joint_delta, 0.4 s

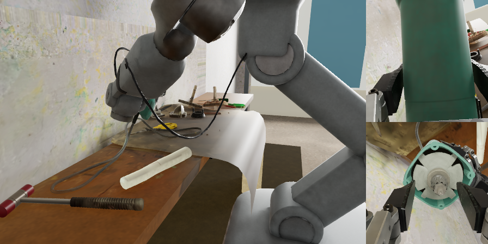R joints -117 -34 69 127 -72 29 0, 351 -53 295, 14 58 -81, -80 54 25, 47. L joints 45 -39 29 -89 -29 -40 32, 365 6 201, 21 -98 -4, -94 -19 -30, 65. Camera -55 929 325, 31 -92 -25, -95 -32 0

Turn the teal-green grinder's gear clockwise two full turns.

R542480439514058387673501 L500500500500500500500459
